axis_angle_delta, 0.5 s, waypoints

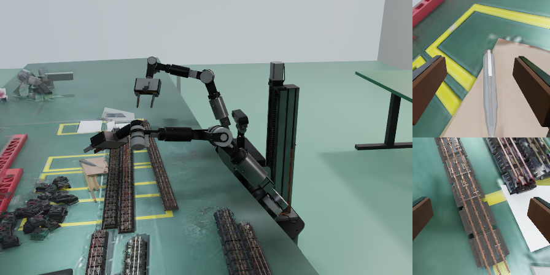R 530 -378 123, 24 63 -74, 94 -35 0, 74. L 818 156 79, 69 -49 -53, -71 -62 -35, 52. Base. Camera 718 2123 835, -20 -92 -34, -98 21 0

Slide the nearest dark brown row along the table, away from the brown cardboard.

right position: 0.0 -0.5 -4.8; rotation: 0.43 -0.08 0.90 22.9
left position: 0.0 0.0 0.0; rotation: 0.88 0.44 -0.18 0.1; gripper: 5.2
base: 0.0 0.0 0.0
